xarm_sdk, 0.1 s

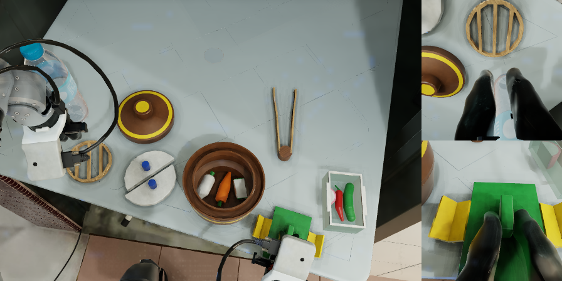R 231 -151 19, 86 -19 -48, -21 -98 0, 10. L 343 237 113, 15 3 -99, -22 97 0, 11. Camera 88 -32 681, 43 5 -90, 11 -99 0
right.set_servo_cartesian([230.7, -150.6, 19.3, 179.8, -61.4, -11.9])
right.set_gripper_position(119)
left.set_servo_cartesian([342.6, 236.6, 112.8, -179.7, 9.1, -167.0])
left.set_gripper_position(130)

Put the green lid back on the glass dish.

right.set_servo_cartesian([230.2, -151.0, 21.7, 180.0, -61.4, -12.0])
right.set_gripper_position(0)
left.set_servo_cartesian([342.4, 236.5, 112.7, -179.7, 9.0, -167.0])
left.set_gripper_position(120)
